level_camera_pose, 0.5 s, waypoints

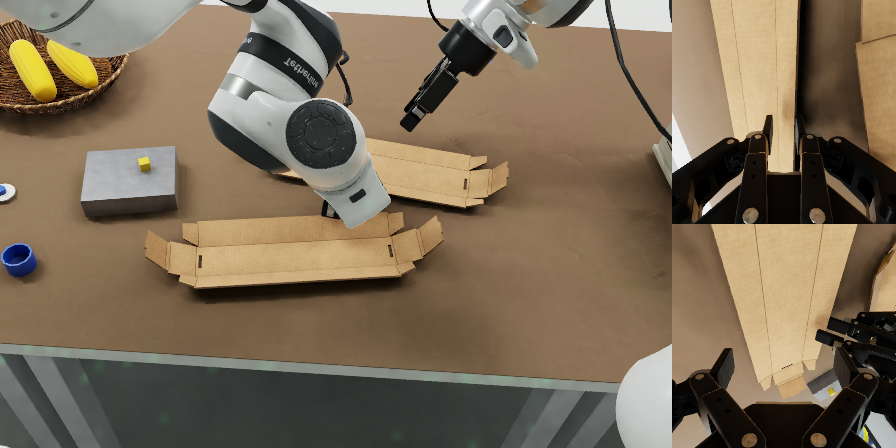R 134 648 788, -57 78 -26, -19 -43 -88, 87. L 41 699 712, 12 78 61, -17 62 -77, 25. Camera 721, 3 75 66, 100 -4 0
R534662447443578474481457412087 L510675428512578561483562423025

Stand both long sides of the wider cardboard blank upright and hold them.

R534662447443578475481457412088 L511676429513579560483562423000
